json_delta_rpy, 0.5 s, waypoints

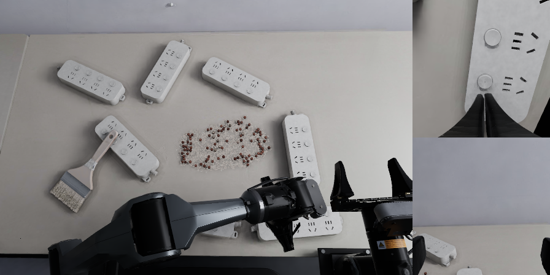R 188 -285 250, 100 8 -1, 8 -99 -9, 100. L 118 -131 61, 1 -4 -100, -96 -26 0, 0. Camera 3 2 875, 36 3 -93, 1 -100 -3

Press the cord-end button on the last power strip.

{"right": {"position": {"x": 0.0, "y": -0.1, "z": 0.1}}, "left": {"position": {"x": -11.1, "y": 77.2, "z": 33.6}, "rotation": {"roll": -0.9, "pitch": -0.2, "yaw": -0.2}}}
